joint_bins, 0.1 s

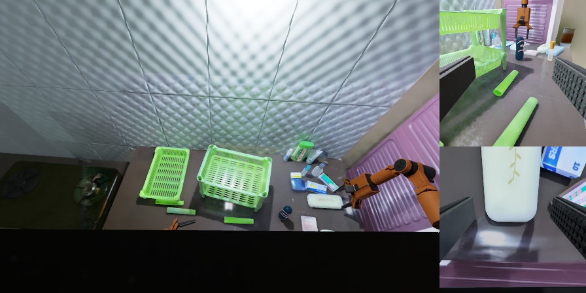R joints 125 -46 -115 -48 59 81 -103, 394 -588 50, 0 14 -99, 100 -5 0, 72. L joints -68 -62 146 -80 16 -38 -8, 223 84 147, 33 -94 -11, -94 -33 0, 73. Torso joints 197. Base. Camera 57 0 944, 59 0 -81, 1 -100 0

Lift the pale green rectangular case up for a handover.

128 127 128 129 128 126 127 255 128 128 128 128 128 128 128 255 128 128 128 128
